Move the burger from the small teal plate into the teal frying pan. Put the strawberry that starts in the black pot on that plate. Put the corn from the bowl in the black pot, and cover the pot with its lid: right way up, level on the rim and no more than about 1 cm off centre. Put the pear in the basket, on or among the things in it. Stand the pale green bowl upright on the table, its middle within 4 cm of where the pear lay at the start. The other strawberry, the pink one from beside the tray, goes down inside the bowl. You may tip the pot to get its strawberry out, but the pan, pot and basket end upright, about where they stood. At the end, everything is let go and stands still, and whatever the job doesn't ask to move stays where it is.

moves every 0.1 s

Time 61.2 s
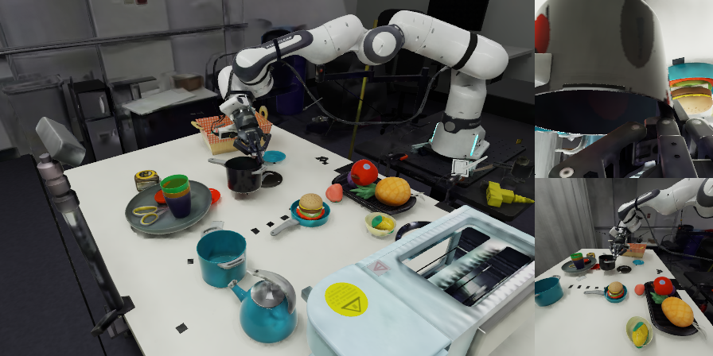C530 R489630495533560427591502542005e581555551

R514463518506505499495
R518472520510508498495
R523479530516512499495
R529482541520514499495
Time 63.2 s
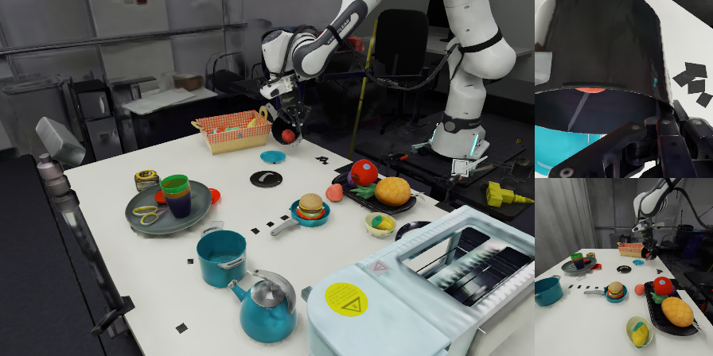C530 R524631556530594518590478462005e605505540

R485518507523503490495
R482519503524502490495
R482517501524502490495
R483514501524501491495
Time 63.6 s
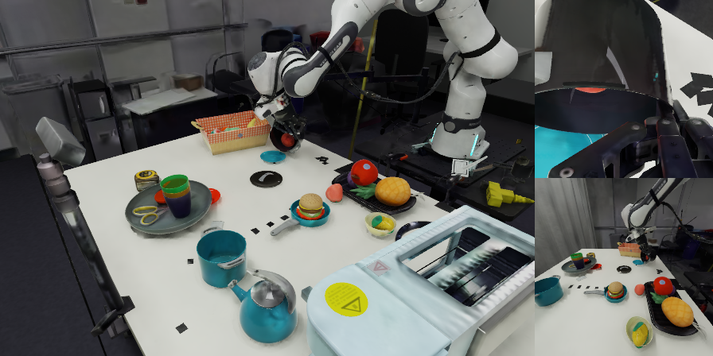C530 R522637554541584536587476457005e596517533

R485508503520501493495
R486503504517501495495
R488498506514502497495
R489494506513502497495
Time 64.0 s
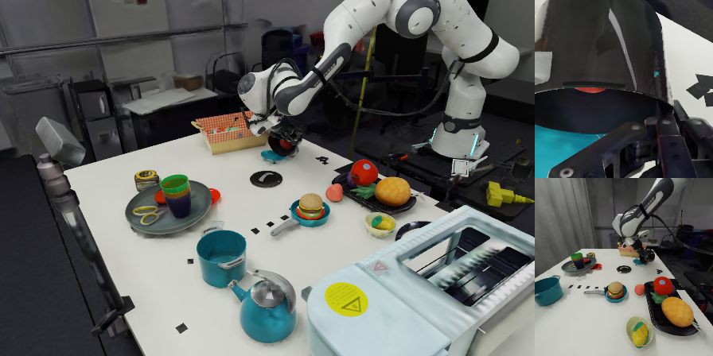C530 R520641552547575547585475454005e590529528

R490493506512501497495
R491494504513501497495
R491495503513501497495
R491495502514501497495
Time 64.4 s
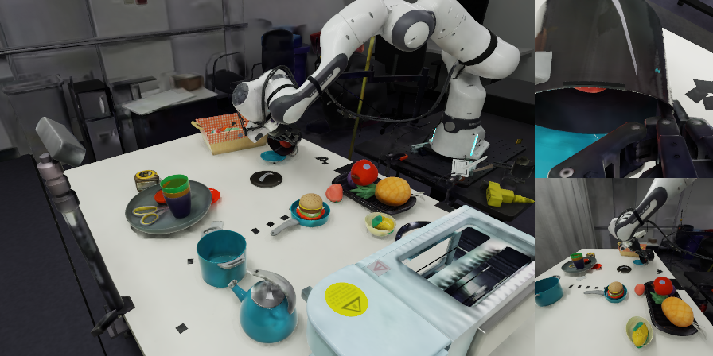C530 R519640551551567554584475452005e588537525

R490495502514500497495
R490495502514500497495
R489495502514500497495
R489495502513500497495
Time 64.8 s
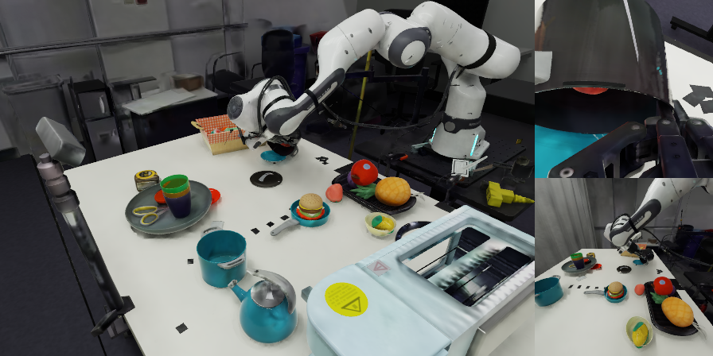C530 R519640550554558560583475449005e586547522

R489496502513500498495
R489496502512500498495
R490495503510500499495
R490495504507499501495
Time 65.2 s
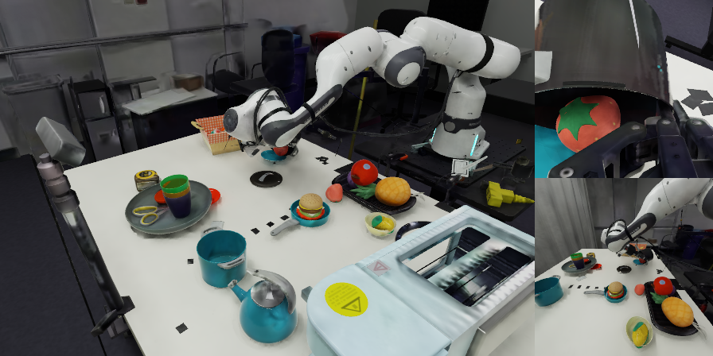C530 R518641549557551564581476447005e584558521

R490494505505499502495
R491492505503499502495
R492492505502499502495
R495493505
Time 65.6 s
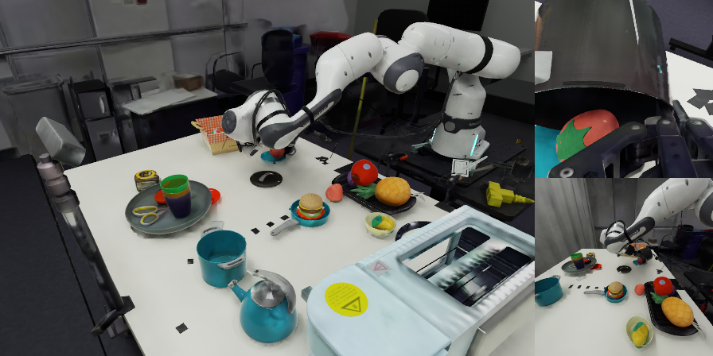C530 R516640550556550566582479446005e584562522

R498495504
R500497503
R501498501
hold
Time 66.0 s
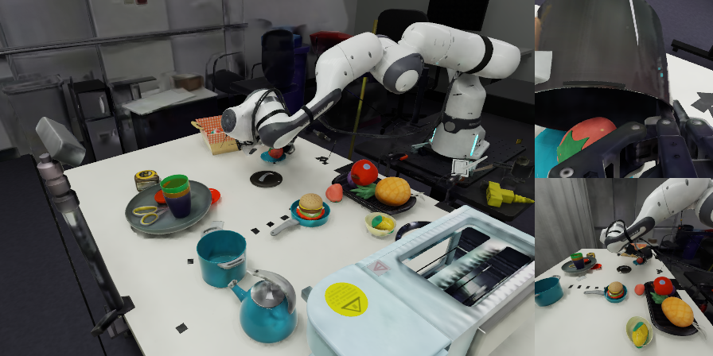C530 R515640551555550567582480446005e584562522

hold
hold
hold
hold
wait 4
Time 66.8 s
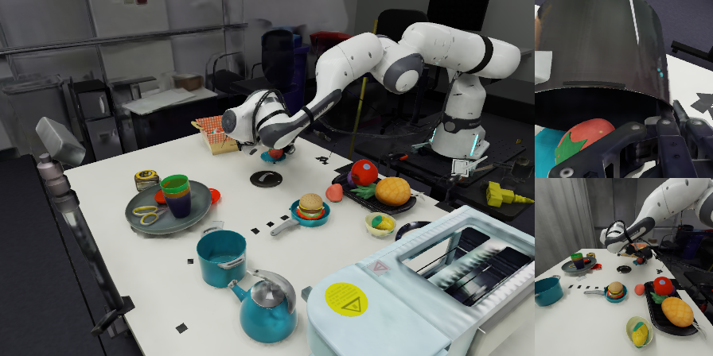C530 R516640551556549567582480447005e584562522

hold
hold
hold
hold
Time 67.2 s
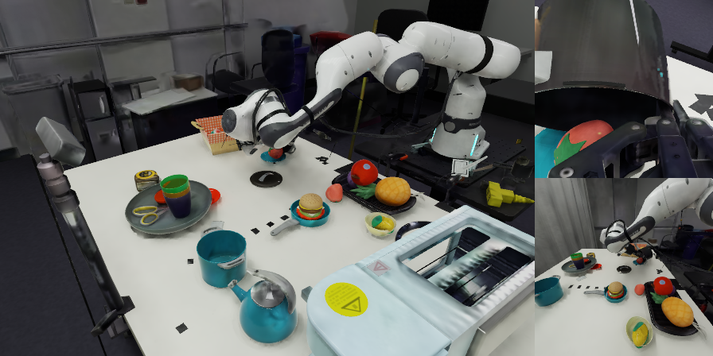C530 R516639550556549567582480447005e584562522

hold
hold
R499502500
R499502500
R503497500497500502495
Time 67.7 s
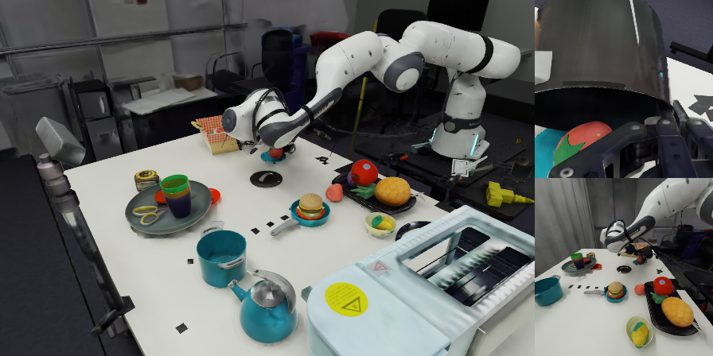C530 R516639551556549567582480447005e584560521

R506492501494500504495
R514482502489500506495
R522473502485501508495
R530467500482502509495
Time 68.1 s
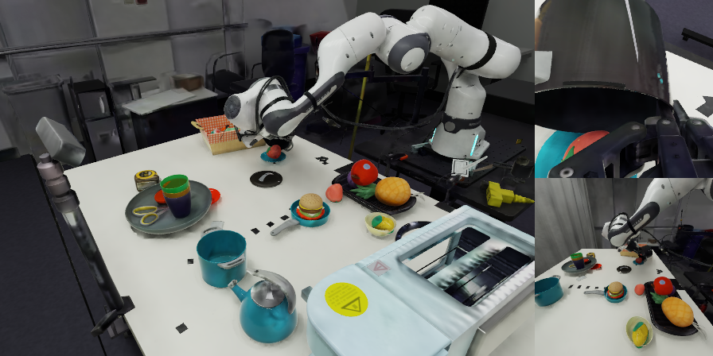C530 R514635552549559564585481451005e587545522

R540467499481504508495
R545475497481504506495
R543484495481504505495
R529490492480502506495
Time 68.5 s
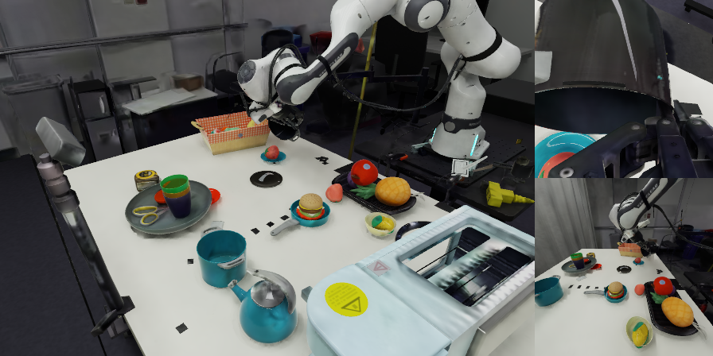C530 R522625553546571554586480453005e595521525

R516491490479500507495
R504489486474497509495
R495487483470495511495
R487482478465493513495
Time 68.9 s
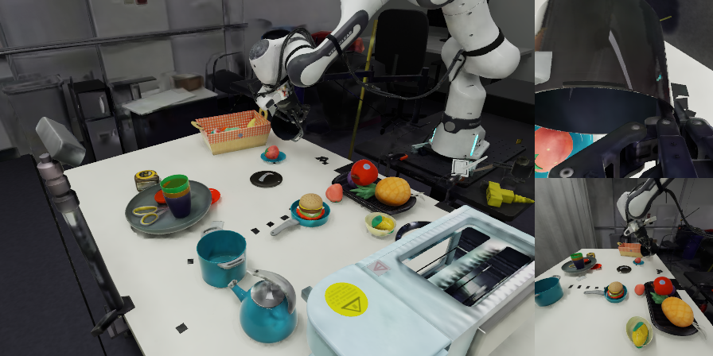C530 R523623550538584539590477463005e603509531

R482478475461492515495
R478476472459491516495
R475475472459491516495
R474478471461491515495
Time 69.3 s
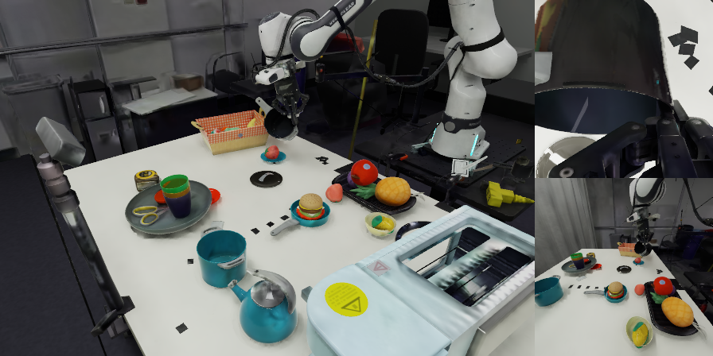C530 R518617542523597505596478482005e610500539

R472482470462491515495
R472487469467491512495
R471491469470491510495
R466496461471490506495
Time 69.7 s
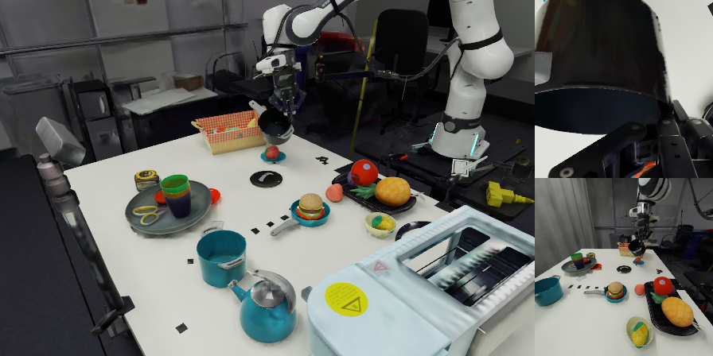C530 R513613533515596476599484498005e611499545

R459501452470488504495
R450508441467485502495
R444513433464482501495
R441516433463482500495
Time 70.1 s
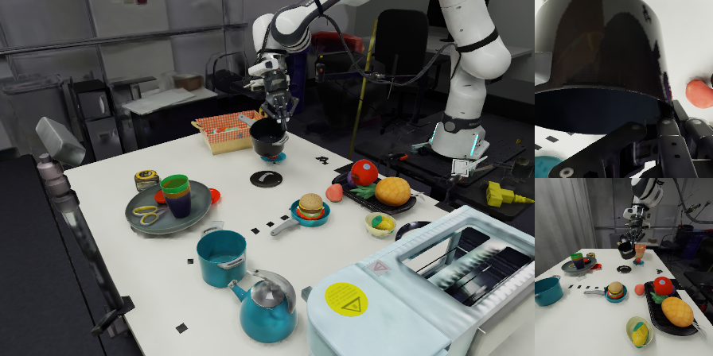C530 R507615515520586453597488519005e602507547

R440516436464483500495
R445513449468486500495
R450510460472489500495
R458506473475492501495
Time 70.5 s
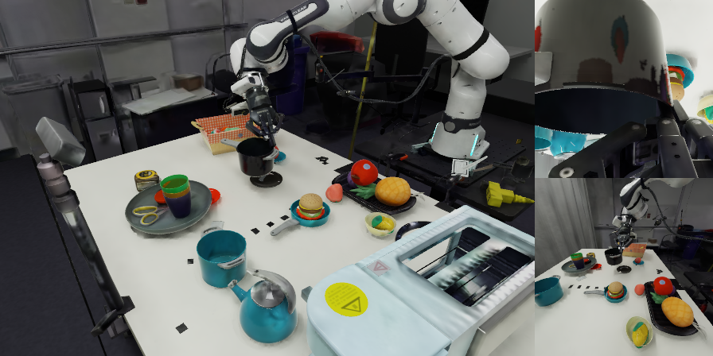C530 R497620498531571437593492536005e588528549

R465503483478493501495
R470507489483496501495
R473512492487499501495
R478521495490501502495
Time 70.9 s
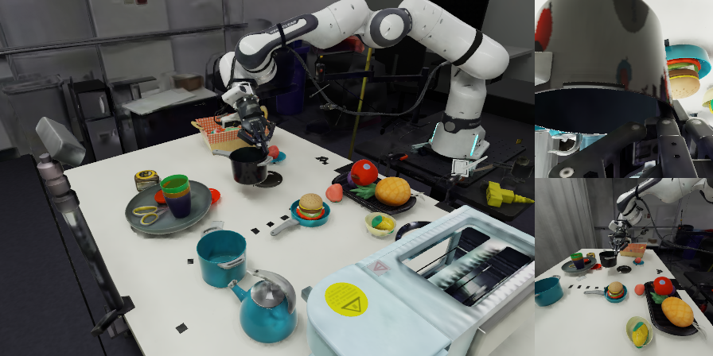C530 R493624494534564431591496542005e583544549

R483527498492501501495
R488526500494501501495
R489522501494501501495e495537500
R490518502495501502495
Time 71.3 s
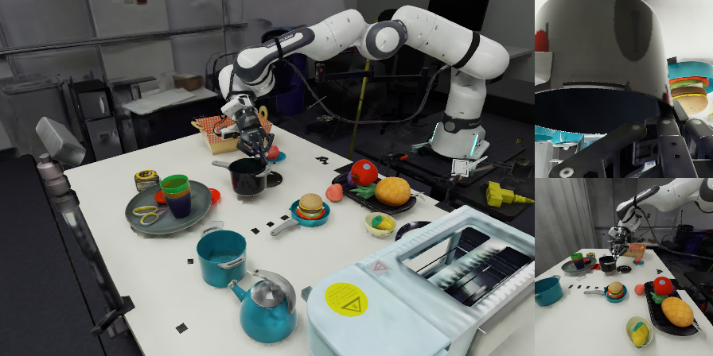C530 R492633493535562430591496542005e581552549

R490515503495501502495
R490513504496502502495
R490514504496502502495
R489510504496502502495
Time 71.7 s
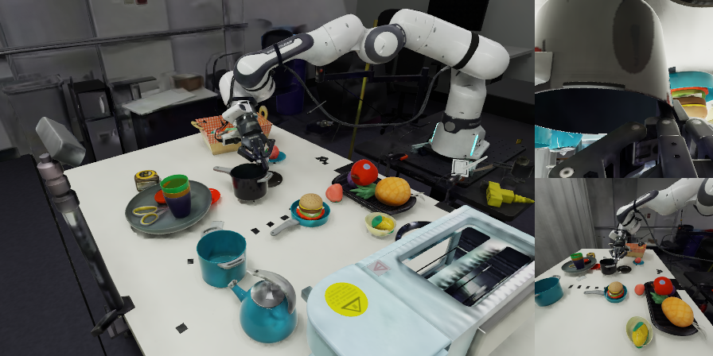C530 R493637493536561430590496543005e581555549

R488506504496502503495
R487503504496502503495
R487501504497502503495
R487501503497503503495
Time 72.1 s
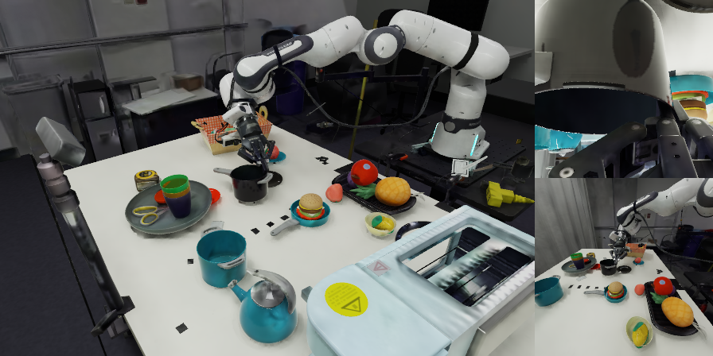C530 R493638493536561430590497543005e581556549

R488501503497503503495
R488500503497502502495
R489500503498502502495e499512501
R491499503
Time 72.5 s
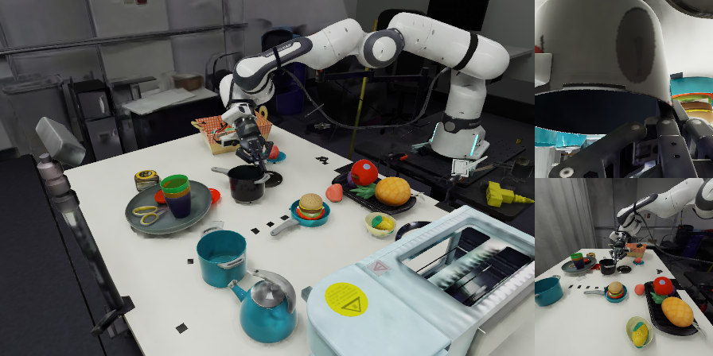C530 R491639493533560428591499541005e581558549

R496499502
R499498501
R501498501
R502498500
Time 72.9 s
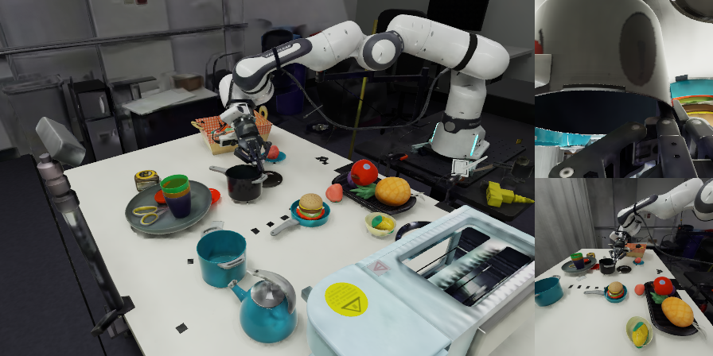C530 R489639494532560427591500541005e581560549

R503498500
R503498500
R503498500
R503498500
R502498500
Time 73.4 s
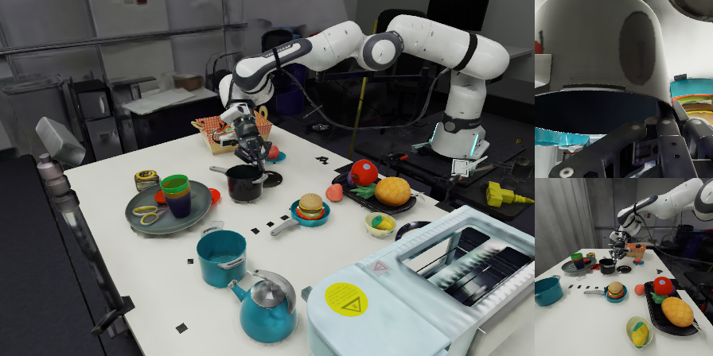C530 R490639493533560427591500541005e581560549

R501498500
R501498500
R501498501
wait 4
R500498501500500500530
R500498501500500500530
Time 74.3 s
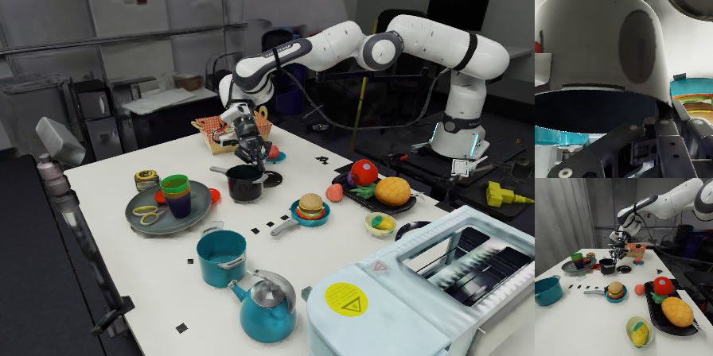C530 R490639493533560427591500541012e581560549

R500491502500500500527
R499485504500500500518
R499472507500500500509
R499462509
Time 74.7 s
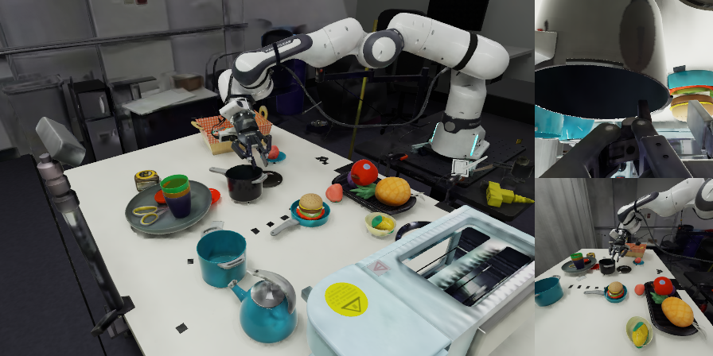C530 R489633495533560427591501541035e581557549

R505462505
R511466500
R517478494504500499500
R520488490507500500500
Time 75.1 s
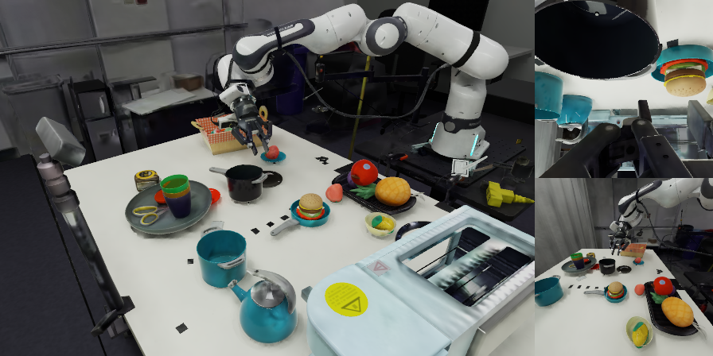C530 R490623495533561428591500542035e582547550

R528497483511501502500
R535503478515501504500
R551506470521500505500
R564507465525499506500
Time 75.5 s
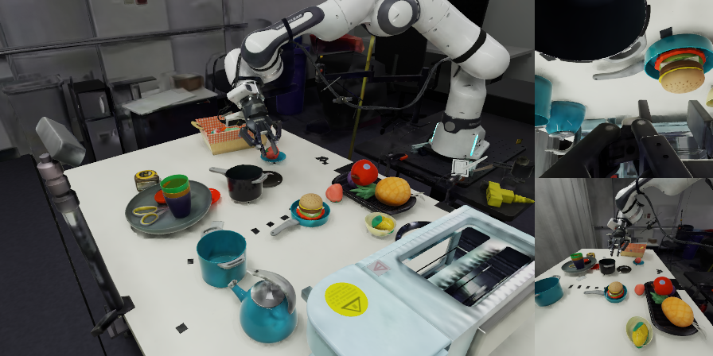C530 R498622486532568435591497542035e587531546

R575506462528499508500
R581504462530499509500
R583503465530500509500
R582501467530500510500
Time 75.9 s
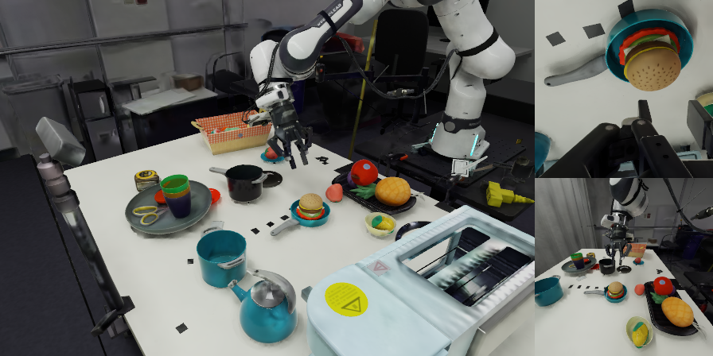C530 R520623470530585456590490543035e600511533

R578501468529500511500
R574500467529500511500
R568500466527500511500
R562499465525500511500
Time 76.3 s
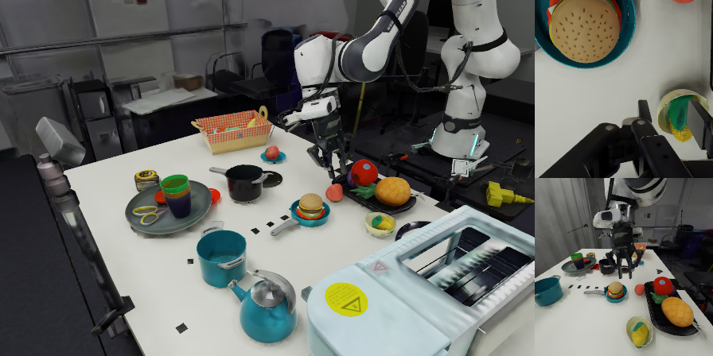C530 R545623458525595484589483542035e615500523

R547501471523500511500
R534503477521500511500
R526507479515500509500
R525510479509501506500
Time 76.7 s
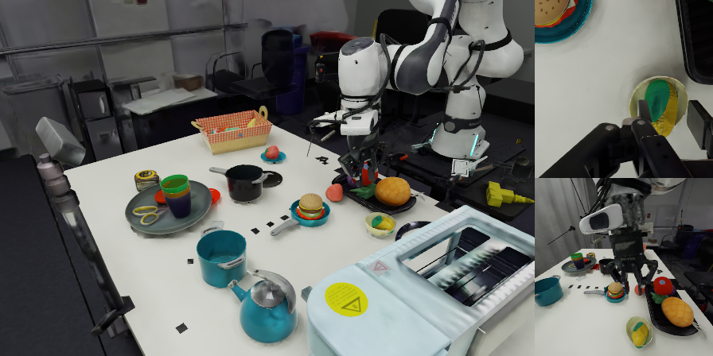C530 R560624449518598504590482539035e623497517

R528517477504501504500
R530523474502501504500
R523524476500500504500
R517524477499500504500
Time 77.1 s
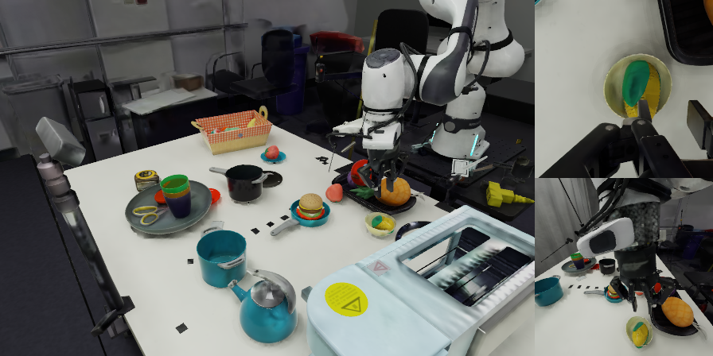C530 R570628444518598507591481538035e625497514

R506518483499500503500
R497512487499500503500
R492508489498500504500
R491506489498500504500
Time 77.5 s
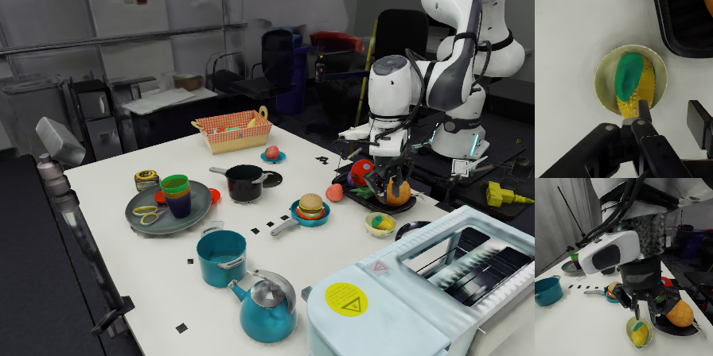C530 R573631443518598507591481537035e625498512

R491506489498500504500
R492506490499500503500
R494506491
R496504493
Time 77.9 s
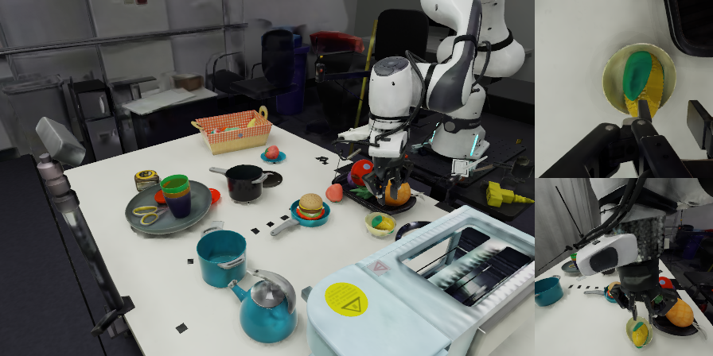C530 R571632442515599507591483538035e624499512

R497502494
R497500496
R498499498
hold
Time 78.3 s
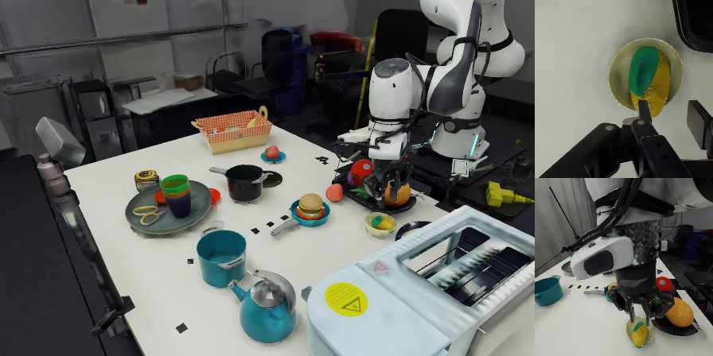C530 R571632440515599506591484538035e624499511

hold
hold
hold
hold
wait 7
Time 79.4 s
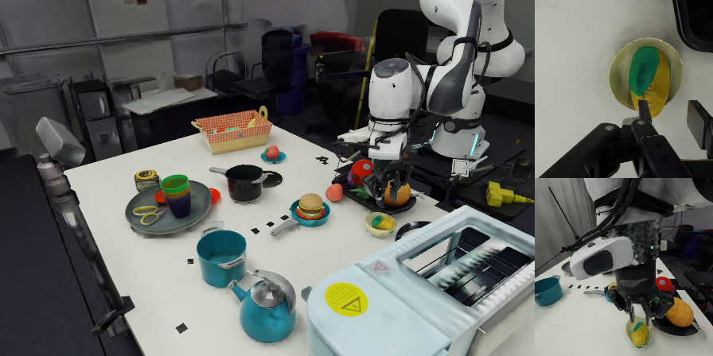C530 R571632440515599506591484538035e624499511

hold
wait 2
R497501501501497498507
R494503502502495496507
R490506502502493494505
